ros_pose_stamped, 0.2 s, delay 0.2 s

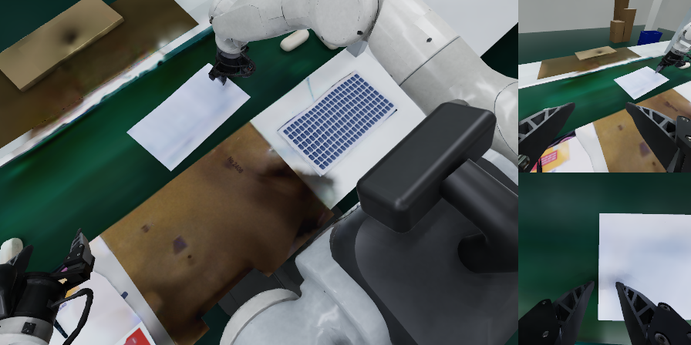R 592 -145 16, 18 4 -98, -12 99 2, 37. L 357 401 245, 76 -32 -57, -39 -92 0, 82. Camera 92 163 752, 25 -22 -94, -66 -75 1
right_pose: {position: {x: 0.5921, y: -0.1454, z: 0.0155}, orientation: {x: -0.060, y: 0.994, z: 0.013, w: 0.090}}
right_gripper: {position: 0.0366}
left_pose: {position: {x: 0.3572, y: 0.4007, z: 0.2446}, orientation: {x: 0.867, y: -0.176, z: 0.456, w: 0.092}}
left_gripper: {position: 0.0824}

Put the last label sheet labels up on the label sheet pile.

right_pose: {position: {x: 0.5920, y: -0.1475, z: 0.0144}, orientation: {x: -0.062, y: 0.994, z: 0.005, w: 0.090}}
right_gripper: {position: 0.0000}
